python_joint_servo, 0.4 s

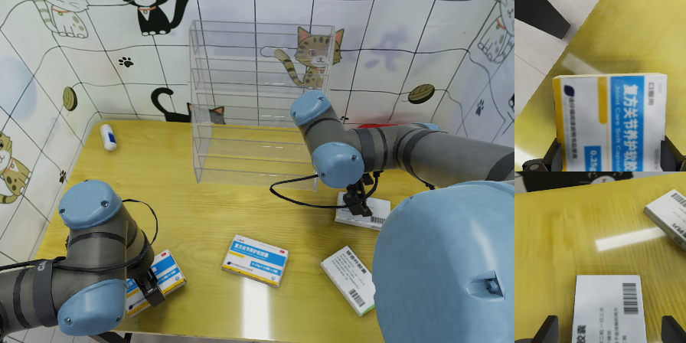R joints 99 -65 103 -116 -122 113, 533 -234 64, -12 -56 -82, -98 20 0, 87. L joints -75 -78 -145 -47 88 -112, 325 249 46, 0 0 -100, 80 60 0, 80. Camera 76 6 755, 61 3 -79, 4 -100 -1
right.servo_j([1.720, -1.128, 1.795, -2.027, -2.121, 1.974])
right.gripper.move(0.087)
left.servo_j([-1.311, -1.360, -2.526, -0.828, 1.543, -1.962])
left.gripper.move(0.080)

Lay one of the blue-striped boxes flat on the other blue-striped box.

left.servo_j([-1.449, -1.423, -2.467, -0.825, 1.543, -1.921])
left.gripper.move(0.079)
